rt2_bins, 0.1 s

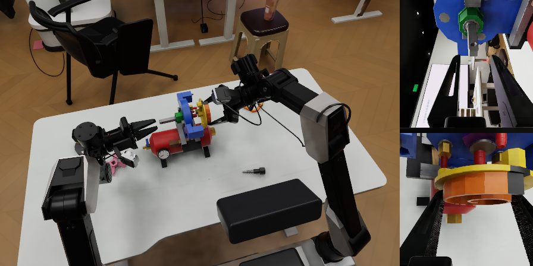R 436 -59 169, 23 76 -61, 94 -2 33, 65. L 438 118 168, 15 -99 2, 0 -2 -100, 30. Camera -51 109 805, 55 -16 -82, -27 -96 0

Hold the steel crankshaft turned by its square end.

0 128 128 128 128 128 128 190 128 129 128 128 128 128 174
